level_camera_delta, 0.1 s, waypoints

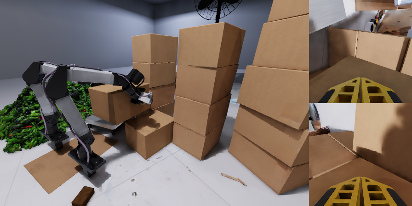R -64 287 757, 43 69 58, -40 72 -57, 0. L -286 280 920, 51 53 68, 30 -85 44, 0. Camera 615, 0 36 93, 100 0 0

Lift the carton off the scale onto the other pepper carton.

R480470510508493503500 L560480440498511495500
